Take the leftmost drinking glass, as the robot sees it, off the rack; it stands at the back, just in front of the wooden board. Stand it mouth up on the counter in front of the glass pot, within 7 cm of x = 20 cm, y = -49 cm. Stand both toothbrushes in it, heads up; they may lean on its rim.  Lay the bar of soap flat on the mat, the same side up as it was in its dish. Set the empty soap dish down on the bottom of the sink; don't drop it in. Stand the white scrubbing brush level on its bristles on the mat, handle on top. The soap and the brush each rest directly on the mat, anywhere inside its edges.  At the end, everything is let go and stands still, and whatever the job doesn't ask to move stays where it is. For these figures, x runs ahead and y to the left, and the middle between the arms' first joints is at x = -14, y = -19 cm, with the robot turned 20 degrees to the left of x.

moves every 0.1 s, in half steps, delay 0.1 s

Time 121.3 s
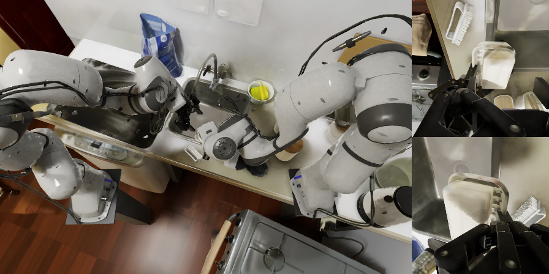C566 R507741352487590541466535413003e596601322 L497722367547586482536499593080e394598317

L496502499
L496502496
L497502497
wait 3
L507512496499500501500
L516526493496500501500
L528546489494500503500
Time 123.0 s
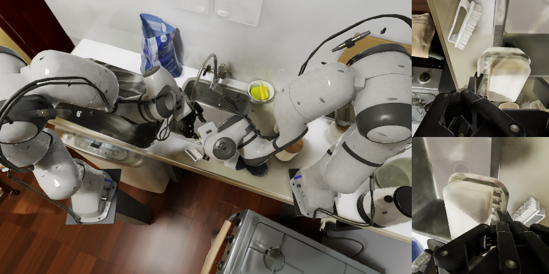C566 R507742352487590541466535413003e596601323 L500732363546587479536503593080e403600323

L533532507
L530526507
L530528507
L530528507
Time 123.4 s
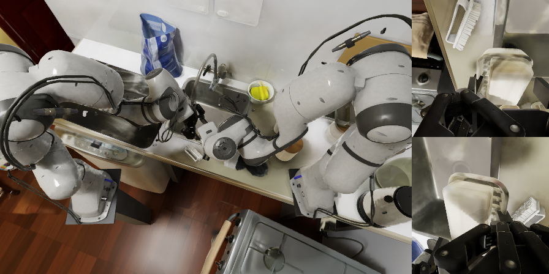C566 R507742352487590541466535413003e596601323 L502735363546587479536503593080e405601324

L528524506
L527522507
L524518507
L523516508
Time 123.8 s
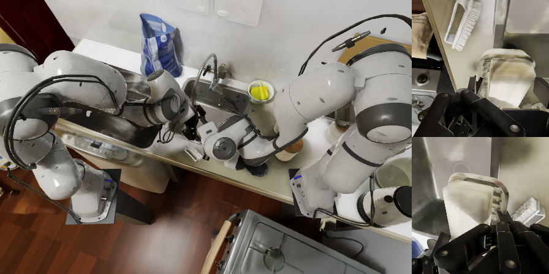C566 R507742352487590541466535413003e596601323 L503736362546587479537503593080e407602325

L521514510
L521514510501500501460
L518514507500500500460
L513512507500500500460
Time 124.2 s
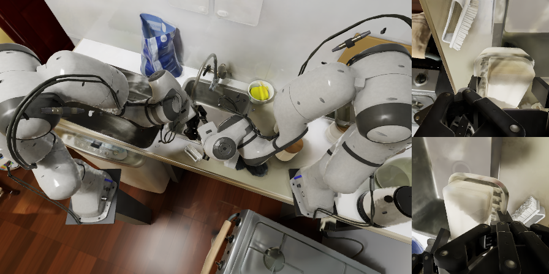C566 R506742352487590541466535413003e596601323 L504737363546587479537503593072e408602326

L506508506500500500460
L500502503500500500460
L497500503500500500460
R497496500 L496498501500500500460
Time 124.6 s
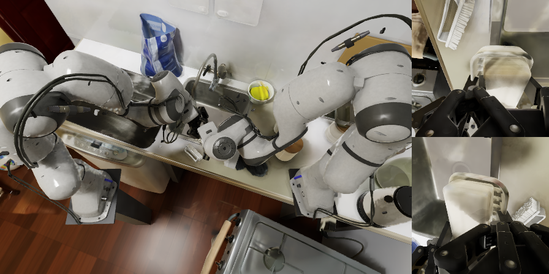C566 R507742352487590541466535413003e596601323 L506738363546587479537503593057e410603327

R497496500 L496498501
R497496500 L496498501
R497496500 L496498501
R497496500 L496498501
R497496500 L496498501
R497496500 L496498501
R497496500 L497498500
R499496499 L497498500
R499496499
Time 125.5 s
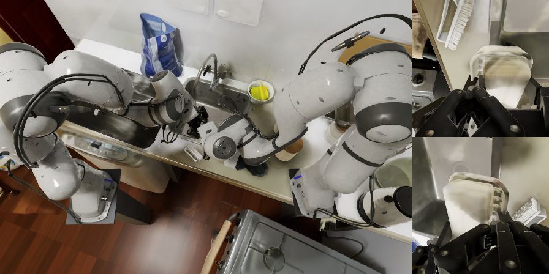C566 R507742352487590541466535413003e596601323 L506738363546587479537503593057e410603327

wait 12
L496482499
L493462501
L469438506
R503504500 L446420511
R507512499 L407432514
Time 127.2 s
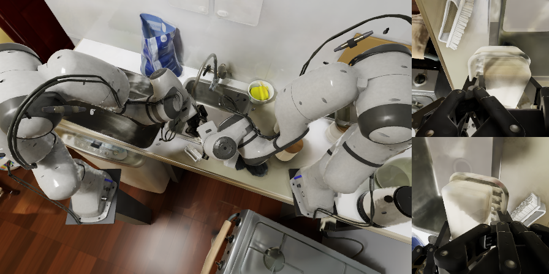C566 R505740352486590542466535413003e597601322 L504735364545587479538502593057e407602325

R511518500 L373452517
R511520500 L350476517
R511520500 L343490519
R514524523 L349500530500498500490
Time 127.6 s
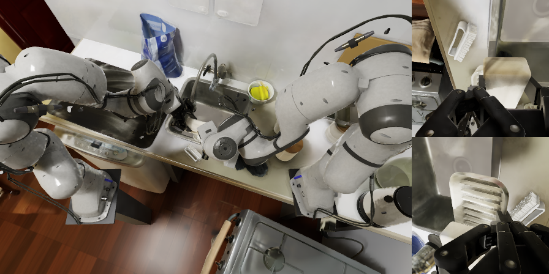C566 R505740352486590542466535413003e597601322 L487730370546587480535503593057e396599320

R516526547 L359504540501496499490
R520532588 L371510556501494499490
R523540619499506501498 L380516567501492499490
R523546639497506503498 L391520581501490499490
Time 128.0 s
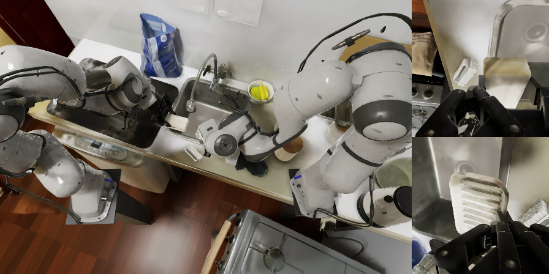C566 R508743358488590542467536413003e595602325 L466734378546587482531503595057e389597318

R519550646497508503498 L401526591501488499490
R513552646497506503498 L407532599503488500490
R510552643497506503498 L411540604501488501490
R508554643499506504498 L415544611500486500490
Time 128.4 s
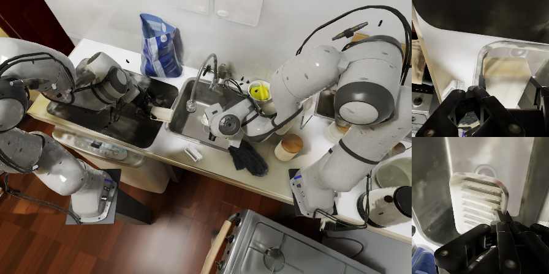C566 R514749379489590543465537414003e592605335 L448738390548587488523501597057e387598322

R508554643499506504498 L417546618500486500490
R505560640499506504498 L424546616500488500490
R502566637499504504498 L431548612500488497490
R488586612 L454556592500490497490
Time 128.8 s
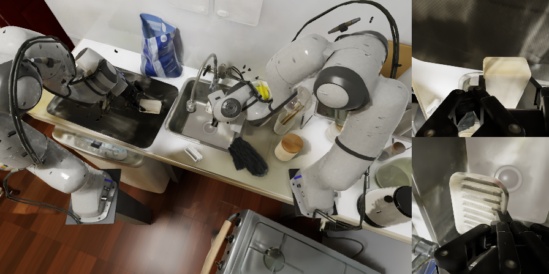C566 R518756399490590543463537415003e589611346 L433744404548587492515500599057e390600332

R473606589 L471566575500492497490
R461622560 L492570551
R451632538 L506568534
R446634528 L513556524
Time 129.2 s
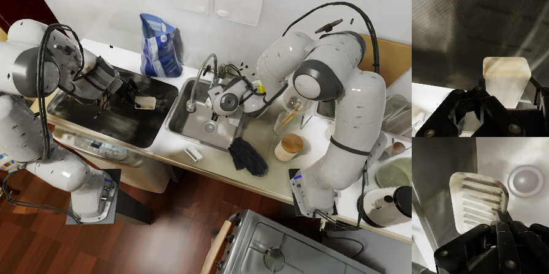C566 R518769411490590543463537415003e582621357 L426752412549587495511500599057e394604342

R445632524 L516544521
R444626523 L516526521
R442620521 L516514521
R448610521 L516504521
